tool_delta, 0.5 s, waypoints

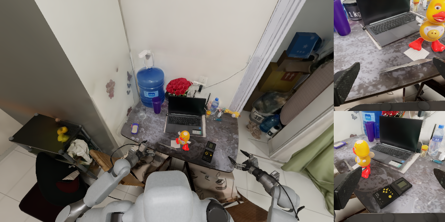R 420 848 388, -43 28 86, 90 2 44, 100. L -122 961 516, 52 44 73, 81 1 -58, 100. Camera 1130, -1 75 66, 100 1 0

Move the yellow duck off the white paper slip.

L586636627478488510500
